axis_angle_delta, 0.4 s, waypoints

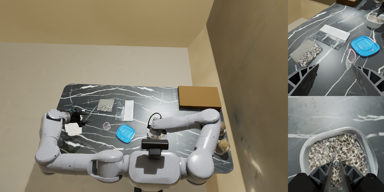R 330 -43 73, 25 -7 -96, -31 -95 -1, 10. L 370 448 183, 39 -63 -67, -85 -53 0, 58. Camera -154 38 1305, 54 2 -84, 4 -100 0

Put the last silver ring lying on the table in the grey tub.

right position: 0.0 0.0 -0.3; rotation: -0.70 -0.07 0.71 0.2; gripper: 0.1
left position: 0.0 0.0 0.0; rotation: 0.56 -0.79 0.25 0.1; gripper: 5.8
